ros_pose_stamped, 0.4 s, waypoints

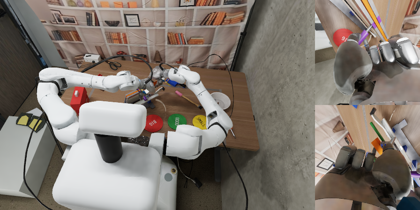R 572 -35 215, 30 -2 -95, -68 -70 -20, 18, tips -61 -152 229, -58 -179 229, -31 -148 132, -10 -150 128, 9 -157 121. L 435 14 226, 23 46 -86, 75 -65 -15, 12, tips -54 160 214, -57 185 217, -28 156 122, -8 158 118, 12 163 109. Camera -287 -155 1106, 61 7 -79, 11 -99 0
right_pose: {position: {x: 0.5717, y: -0.0351, z: 0.2147}, orientation: {x: -0.911, y: 0.383, z: -0.145, w: 0.047}}
right_gripper: {position: 0.0178}
right_thumb: {thumb_x: -0.0611, thumb_y: -0.1522, thumb_z: 0.2287}
right_index: {index_x: -0.0577, index_y: -0.1786, index_z: 0.2289}
right_middle: {middle_x: -0.0309, middle_y: -0.1479, middle_z: 0.1323}
right_ring: {ring_x: -0.0099, ring_y: -0.1496, ring_z: 0.1284}
right_little: {little_x: 0.0093, little_y: -0.1567, little_z: 0.1209}
left_pose: {position: {x: 0.4346, y: 0.0137, z: 0.2260}, orientation: {x: -0.885, y: -0.382, z: -0.202, w: 0.171}}
left_gripper: {position: 0.0121}
left_thumb: {thumb_x: -0.0542, thumb_y: 0.1599, thumb_z: 0.2140}
left_index: {index_x: -0.0565, index_y: 0.1853, index_z: 0.2171}
left_middle: {middle_x: -0.0283, middle_y: 0.1559, middle_z: 0.1217}
left_ring: {ring_x: -0.0079, ring_y: 0.1584, ring_z: 0.1180}
left_little: {little_x: 0.0122, little_y: 0.1630, little_z: 0.1087}

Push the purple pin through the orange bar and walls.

right_pose: {position: {x: 0.5716, y: -0.0349, z: 0.2148}, orientation: {x: -0.911, y: 0.383, z: -0.145, w: 0.047}}
right_gripper: {position: 0.0000}
right_thumb: {thumb_x: -0.0609, thumb_y: -0.1523, thumb_z: 0.2287}
right_index: {index_x: -0.0575, index_y: -0.1782, index_z: 0.2288}
left_pose: {position: {x: 0.4420, y: 0.0216, z: 0.2280}, orientation: {x: -0.885, y: -0.384, z: -0.202, w: 0.172}}
left_gripper: {position: 0.0000}
left_thumb: {thumb_x: -0.0543, thumb_y: 0.1597, thumb_z: 0.2140}
left_index: {index_x: -0.0565, index_y: 0.1851, index_z: 0.2170}
left_middle: {middle_x: -0.0284, middle_y: 0.1559, middle_z: 0.1216}
